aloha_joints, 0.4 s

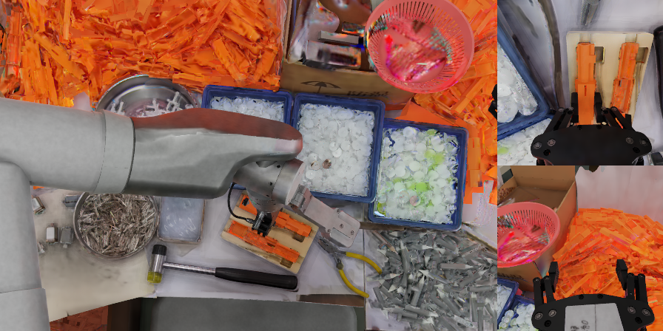R joints -5 14 31 -126 3 50 44, 462 -339 243, 93 22 -28, 24 -97 2, 70. L joints -93 13 116 -101 -46 51 -38, 308 -12 36, -3 -8 -100, -93 37 -1, 18. Camera 118 14 1062, 25 2 -97, 7 -100 0
[-1.630, 0.231, 2.028, -1.767, -0.801, 0.894, -0.664, 0.26, -0.084, 0.252, 0.538, -2.199, 0.059, 0.872, 0.761, 1.00]

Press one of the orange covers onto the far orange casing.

[-1.654, 0.252, 2.058, -1.783, -0.866, 0.885, -0.619, 0.16, -0.084, 0.252, 0.538, -2.199, 0.059, 0.872, 0.761, 1.00]
